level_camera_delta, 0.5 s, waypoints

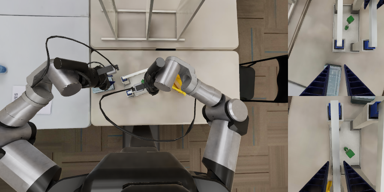R 42 667 75, -29 95 -10, -33 0 94, 35. L -155 625 112, 42 89 16, 36 -1 -93, 35. Camera 849, 4 100 2, 100 -4 0

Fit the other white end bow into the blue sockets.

R510464503500499500501 L500500500500500500502
